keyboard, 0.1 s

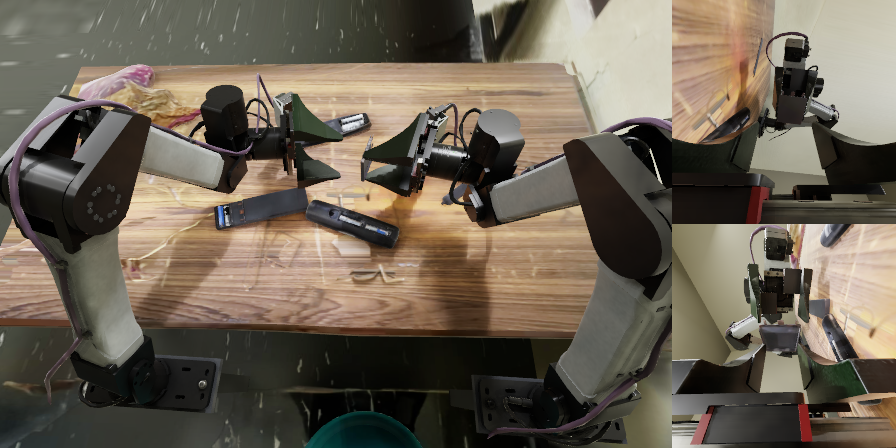R 41 496 340, -95 7 32, 4 99 -10, 51. L -25 507 368, 99 10 10, 9 -98 16, 86. Camera 628, -4 91 42, 100 4 0

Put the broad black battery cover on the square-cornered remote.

R> x18
